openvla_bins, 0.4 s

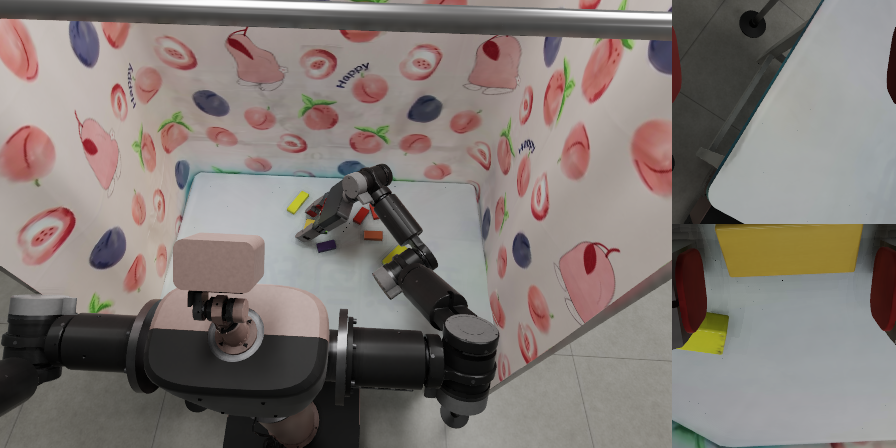R -100 2 1423, -52 30 80, -30 81 -51, 82. L -625 28 1007, 8 -6 99, 83 -55 -10, 104. Camera 1231, 0 -53 -85

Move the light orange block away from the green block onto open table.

123 129 129 128 128 128 197 128 128 128 128 128 128 255
